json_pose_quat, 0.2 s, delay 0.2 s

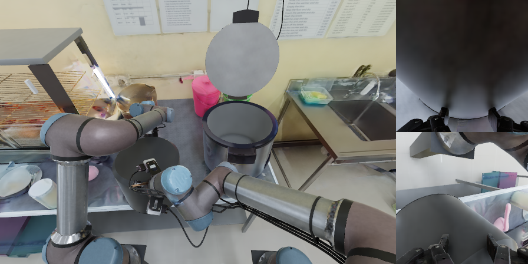R 228 219 241, 26 54 -80, -8 84 54, 59. L 518 280 69, -65 -11 -75, -19 98 2, 61. Camera -85 -9 916, 69 3 -72, 4 -100 0
{"right": {"position": [0.228, 0.219, 0.241], "rotation": [0.139, -0.003, 0.949, 0.283], "gripper": 0.059}, "left": {"position": [0.518, 0.280, 0.069], "rotation": [0.354, 0.091, -0.931, 0.023], "gripper": 0.061}}

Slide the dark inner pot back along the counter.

{"right": {"position": [0.203, 0.214, 0.243], "rotation": [0.141, -0.002, 0.949, 0.283], "gripper": 0.060}, "left": {"position": [0.492, 0.274, 0.072], "rotation": [0.357, 0.090, -0.930, 0.023], "gripper": 0.060}}
